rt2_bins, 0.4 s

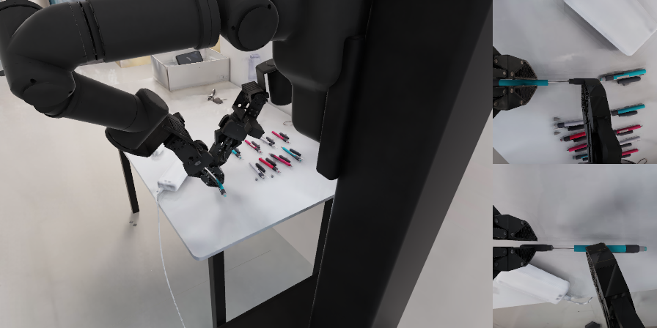R 301 149 52, 11 49 -86, 18 85 50, 10. L 202 179 56, 17 -52 -83, -17 -85 50, 11. Camera -522 504 617, 73 -42 -54, -49 -87 1

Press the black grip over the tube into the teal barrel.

0 127 128 128 129 129 130 255 129 128 128 128 127 128 255
